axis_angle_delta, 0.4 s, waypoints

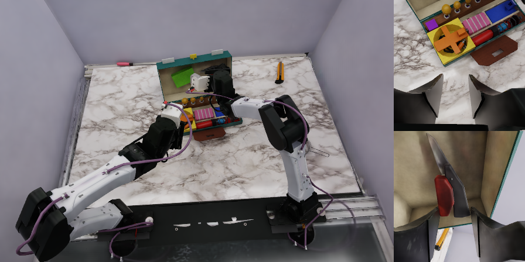R 577 -88 126, 96 14 -25, 26 -6 96, 51. L 279 110 149, 81 -29 -51, -34 -94 0, 42. Camera -127 40 890, 48 -1 -88, -5 -100 -2

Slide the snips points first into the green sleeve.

right position: 1.0 0.4 -0.2; rotation: -0.50 0.38 0.78 1.8; gripper: 1.0
left gripper: 4.2
